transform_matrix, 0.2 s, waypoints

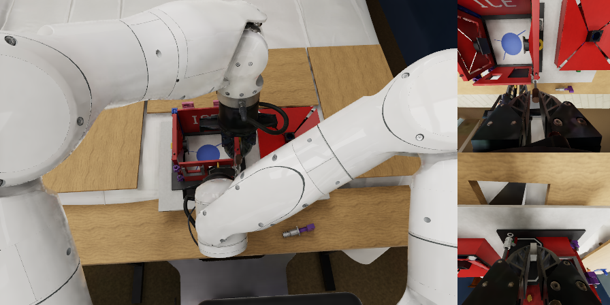R 335 53 92, 53 2 -85, -4 100 0, 10. L 354 3 184, -26 -1 -97, 4 -100 0, 14. Camera 89 34 735, 44 -2 -90, -4 -100 0
right matrix: -0.845 -0.040 0.533 0.335 -0.032 0.999 0.025 0.053 -0.534 0.004 -0.846 0.092; gripper: 0.010
left matrix: 0.965 0.042 -0.260 0.354 0.042 -0.999 -0.008 0.003 -0.260 -0.003 -0.966 0.184; gripper: 0.014

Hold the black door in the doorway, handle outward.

right matrix: -0.845 -0.040 0.534 0.335 -0.032 0.999 0.025 0.053 -0.534 0.004 -0.845 0.092; gripper: 0.000
left matrix: 0.965 0.044 -0.257 0.355 0.043 -0.999 -0.009 0.003 -0.257 -0.002 -0.966 0.178; gripper: 0.000
